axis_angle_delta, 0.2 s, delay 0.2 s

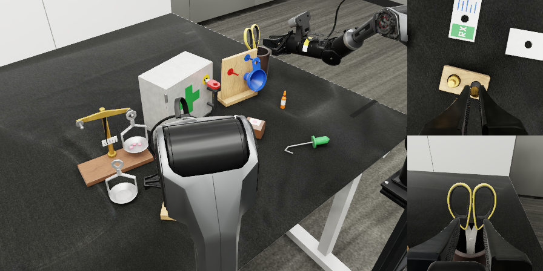R 573 -427 160, 98 13 -14, 13 -99 0, 28. L 297 153 75, 26 -16 -95, -52 -85 0, 8. Camera -143 470 685, 59 -50 -64, -65 -76 -1

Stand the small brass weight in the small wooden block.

right position: 0.0 0.0 0.0; gripper: 2.9
left position: 0.1 -0.1 -0.6; rotation: 0.28 0.44 -0.85 0.1; gripper: 0.1
